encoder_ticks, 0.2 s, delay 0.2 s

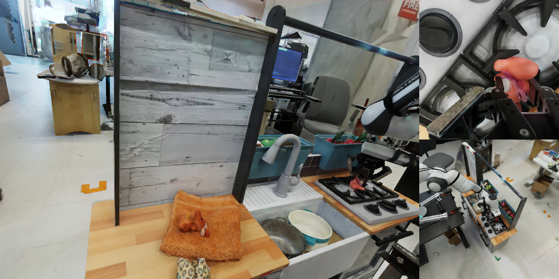R joints -18 70 -11 -75 15 148 16, 653 -326 158, 7 -5 -100, 77 64 2, 35. Camera 270 496 497, 84 -40 -37, -36 -92 16
1843,2844,1927,1200,2219,3736,2231,35

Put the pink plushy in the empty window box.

1834,2844,1938,1195,2220,3754,2214,0
